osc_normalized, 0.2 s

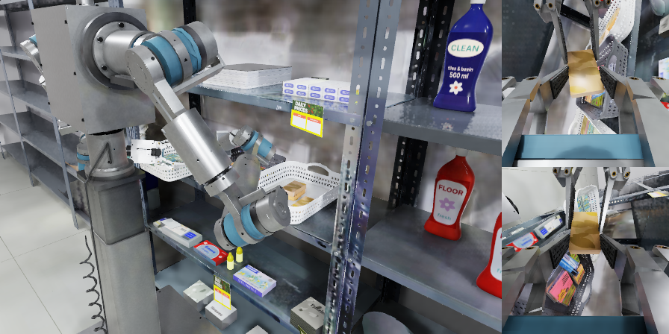R 324 -13 149, 26 87 -43, 21 38 90, 51. L 309 21 139, 85 -50 -14, -28 -22 -93, 53. Camera -352 -954 551, 65 67 -37, 72 -69 1

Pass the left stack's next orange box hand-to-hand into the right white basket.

[0.000, 0.000, 0.000, 0.000, 0.000, 0.000, 0.05, -0.013, -0.002, -0.011, 0.002, 0.006, -0.003, -0.83]
